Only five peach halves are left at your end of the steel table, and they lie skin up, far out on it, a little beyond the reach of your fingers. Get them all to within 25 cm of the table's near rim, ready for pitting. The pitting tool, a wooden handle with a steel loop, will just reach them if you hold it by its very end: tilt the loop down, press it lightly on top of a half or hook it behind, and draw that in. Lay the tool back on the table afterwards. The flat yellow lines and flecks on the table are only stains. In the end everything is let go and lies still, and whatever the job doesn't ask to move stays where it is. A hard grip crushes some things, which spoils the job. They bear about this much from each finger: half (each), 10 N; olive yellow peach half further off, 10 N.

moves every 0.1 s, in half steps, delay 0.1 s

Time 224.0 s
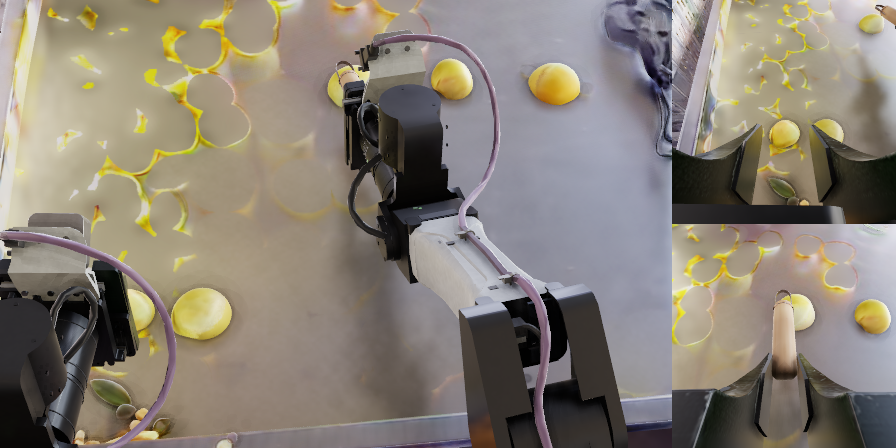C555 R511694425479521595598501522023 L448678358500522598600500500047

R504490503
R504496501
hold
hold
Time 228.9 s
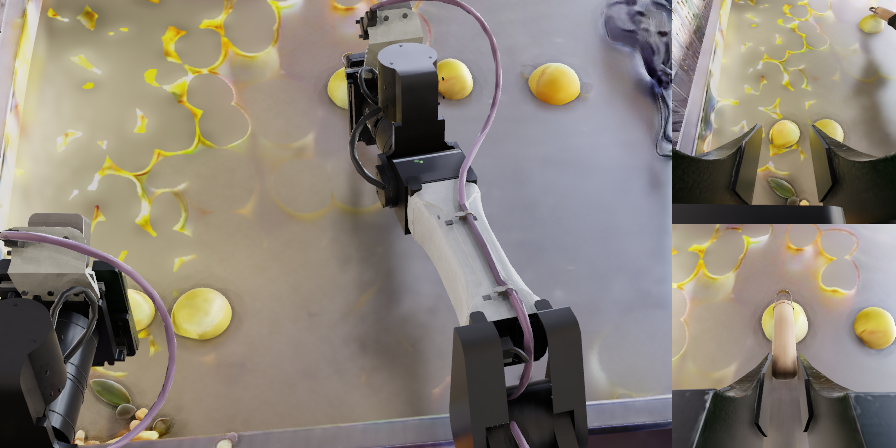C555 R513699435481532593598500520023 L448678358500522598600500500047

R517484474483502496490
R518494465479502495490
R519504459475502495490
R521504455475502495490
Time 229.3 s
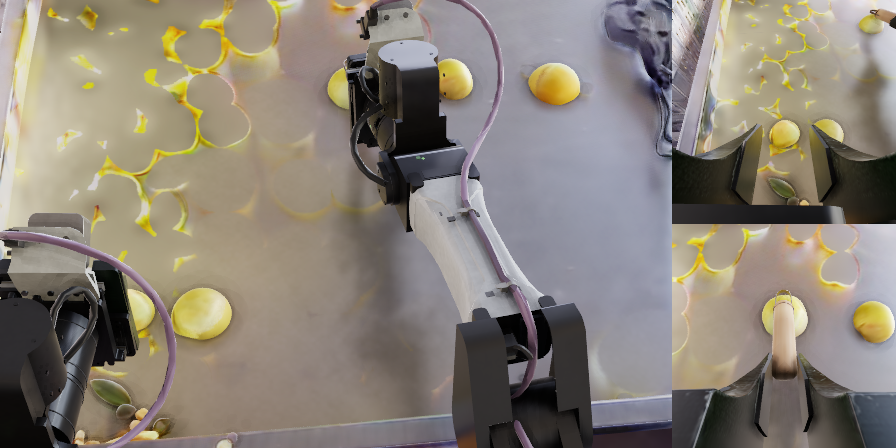C555 R514699433481536591598500520023 L448678358500522598600500500047

R519502455475502495490
R520502453475502495490
R520502449473502495490
R521502443471502494490
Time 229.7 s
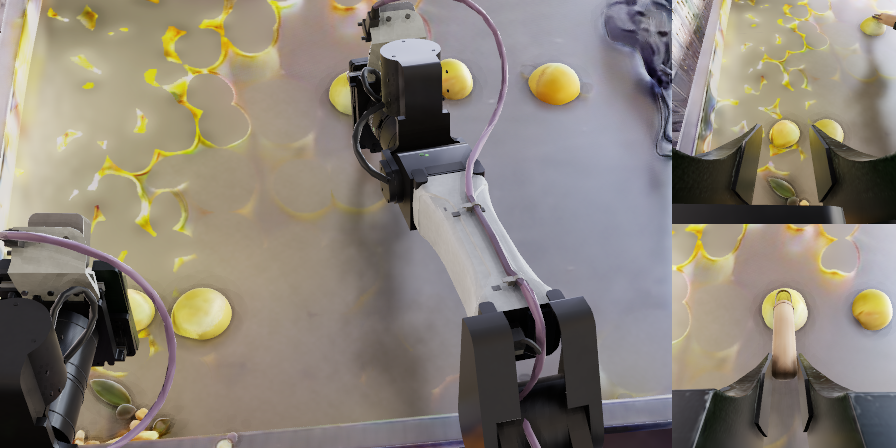C555 R515698429481541589598500520023 L448678358500522598600500500047

R523502441471502494490
R524504436471502494490
R524506436469502494490
R522506439469502494490
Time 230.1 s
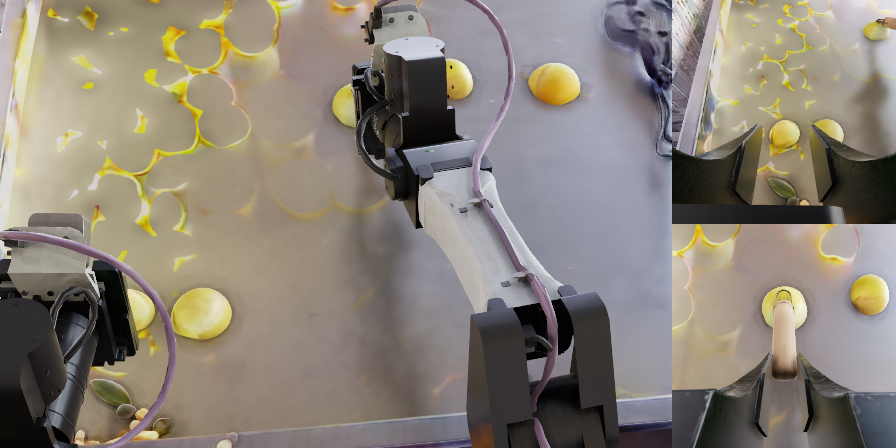C555 R516697424482546587598500520023 L448678358500522598600500500047

R523508441469502494490
R520536453469502494490
R518562464467502494490
R514558482473502493490
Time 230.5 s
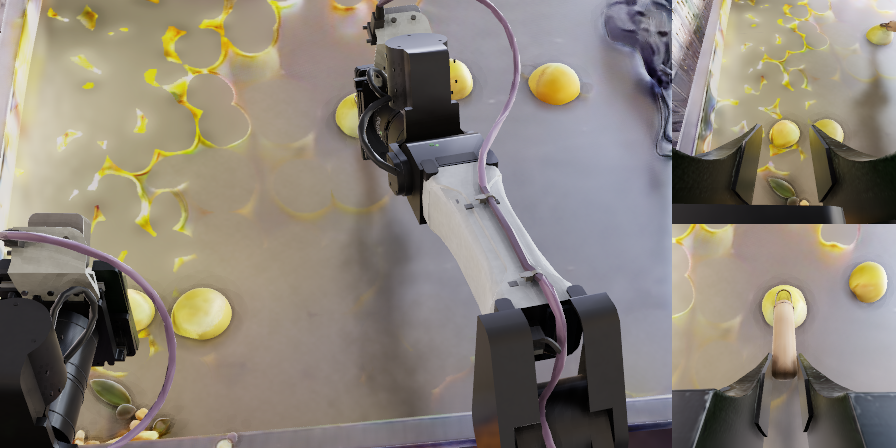C555 R517696421483551584598500520023 L448678358500522598600500500047

R511554495477502495490
R508556503481502496490
R508556503483502496490
R511526491483502496490
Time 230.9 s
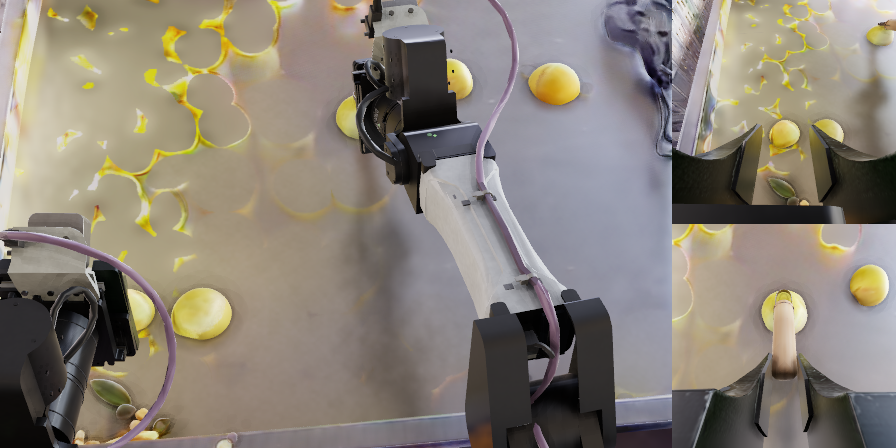C555 R516696424483552584598500520023 L448678358500522598600500500047

R515498476483502496490
R518500464481502496490
R519502457479502497490
R521504441475502495490
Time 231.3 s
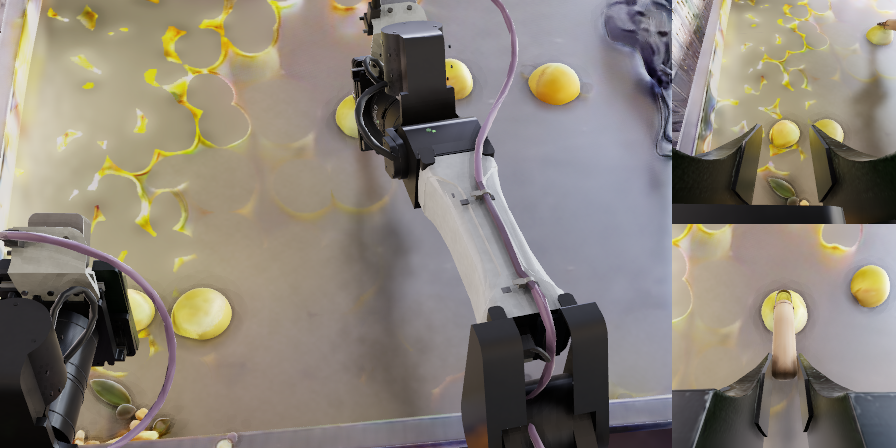C555 R516696423483553583598500520023 L448678358500522598600500500047

R523504429471502494490
R528504416469502494490
R529508410467502494490
R530510399465502492490
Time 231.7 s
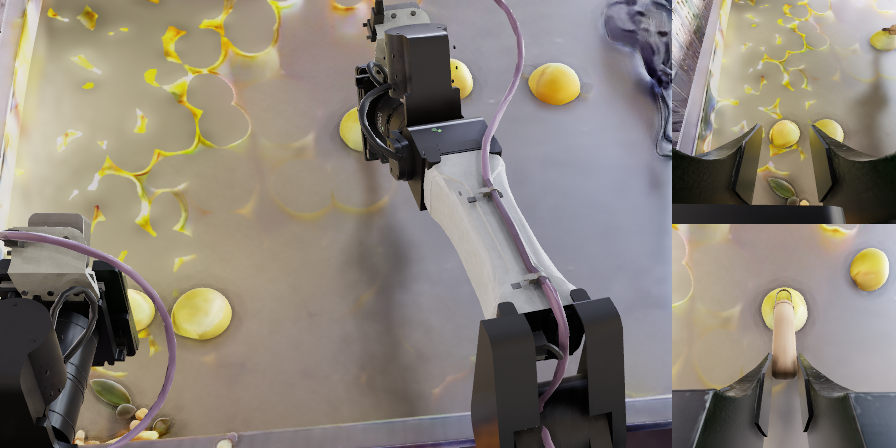C555 R518695416484559579598500520023 L448678358500522598600500500047

R531510393465502492490
R534514383463502493490
R535516377463502493490
R535518375463502493490
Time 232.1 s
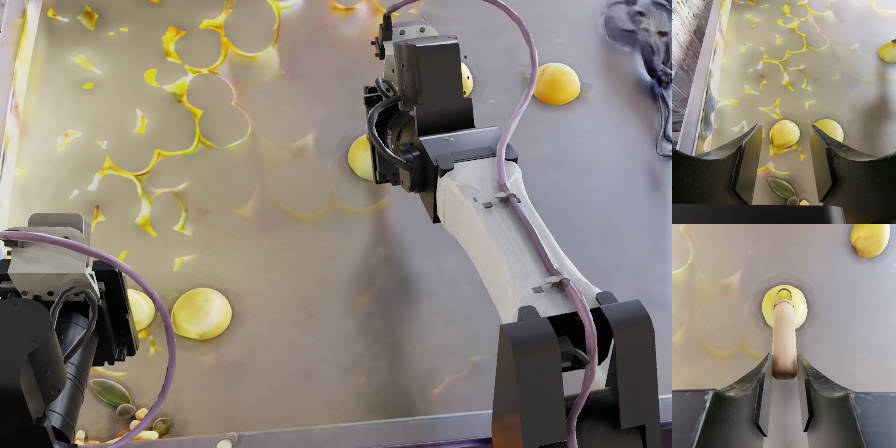C555 R520694406485564575598500520023 L448678358500522598600500500047

R534522373463502493490
R536524370463502493490
R536526368463502493490
R536526366463502493490
